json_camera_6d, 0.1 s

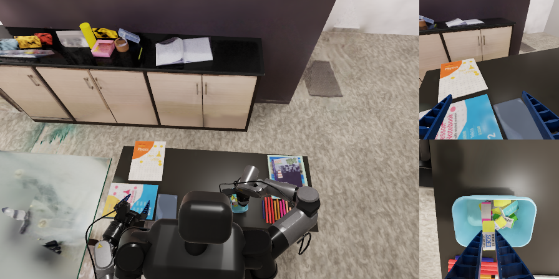R 172 327 1315, -2 53 85, -9 -85 52, 17. L -351 298 1191, 31 -64 70, 95 27 -17, 101. Camera 1379, 1 -53 -85
{"right": {"position": [0.172, 0.327, 1.315], "rotation": [-0.996, 0.064, -0.061, -0.086, -0.848, 0.522], "gripper": 0.017}, "left": {"position": [-0.351, 0.298, 1.191], "rotation": [0.081, -0.718, -0.692, 0.947, 0.272, -0.171], "gripper": 0.101}}

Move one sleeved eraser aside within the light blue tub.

{"right": {"position": [0.191, 0.307, 1.304], "rotation": [-0.997, 0.055, -0.053, -0.074, -0.853, 0.517], "gripper": 0.000}, "left": {"position": [-0.351, 0.298, 1.191], "rotation": [0.081, -0.718, -0.692, 0.947, 0.272, -0.171], "gripper": 0.101}}
